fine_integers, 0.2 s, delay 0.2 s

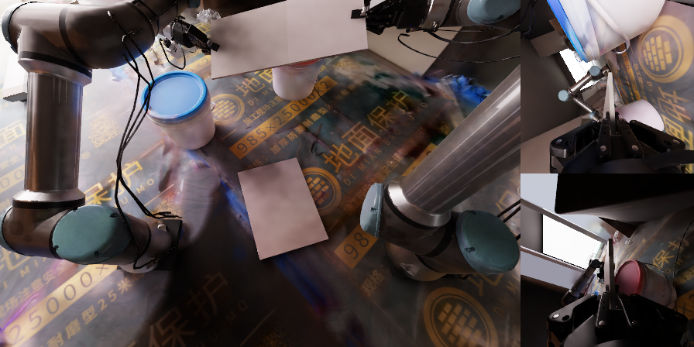R 623 -224 292, 27 94 -21, 33 -29 -90, 12. L 643 215 185, -51 -86 -5, 38 -17 -91, 12. Camera -64 32 651, 43 3 -90, 2 -100 -2
62271,-22413,29225,-18036,-1111,-4945,1169,64288,21535,18514,-10244,-19778,21114,1163

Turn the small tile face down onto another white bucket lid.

63780,-24942,27410,-17603,-165,-4086,0,64773,19631,19537,-8775,-19932,20489,1
